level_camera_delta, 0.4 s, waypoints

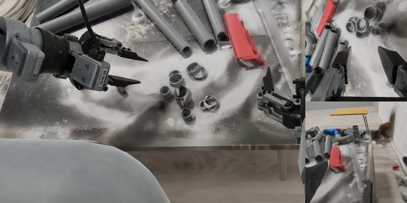R 77 583 412, 0 29 96, 100 3 -1, 101. L -184 631 482, 63 74 23, -48 60 -63, 38. Camera 699, -21 82 54, 97 25 0

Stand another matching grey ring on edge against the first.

L526501499448451482501
